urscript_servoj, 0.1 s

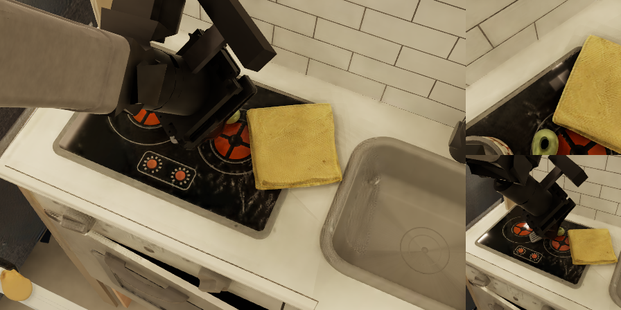R joints 6 110 53 0 22 36, 402 4 96, 56 -31 -77, -57 -81 -8, 33. Camera 92 -169 675, 43 19 -88, 41 -91 0
servoj([0.1069, 1.9153, 0.9317, 0.0050, 0.3782, 0.6352])
rq_move(142)

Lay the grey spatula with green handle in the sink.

servoj([0.1011, 1.9438, 0.9373, 0.0540, 0.3632, 0.6162])
rq_move(141)
